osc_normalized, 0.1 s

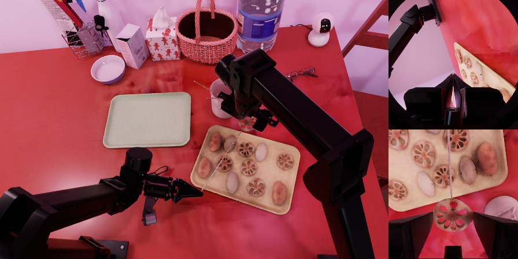R 385 -70 135, 9 -9 -99, 57 82 -2, 56. L 184 57 97, -5 -95 -31, 31 28 -91, 1. Camera 2 -4 778, 48 11 -87, 7 -99 -9

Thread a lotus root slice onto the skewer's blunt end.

[-0.013, 0.009, -0.005, 0.000, 0.000, 0.000, -0.18, 0.000, 0.000, 0.000, 0.000, 0.000, 0.000, 1.00]
